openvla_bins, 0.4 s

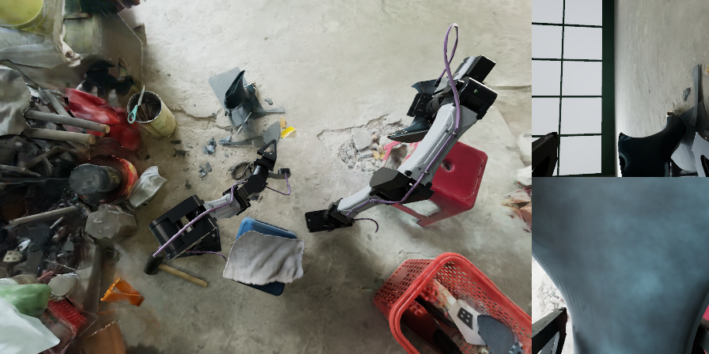R 518 -200 726, 35 -6 93, 87 39 -31, 72. L 23 -100 813, 40 -86 32, -6 32 95, 88. Camera 1000, 7 -20 -98

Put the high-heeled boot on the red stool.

156 153 125 118 134 131 90 128 128 128 128 128 128 254
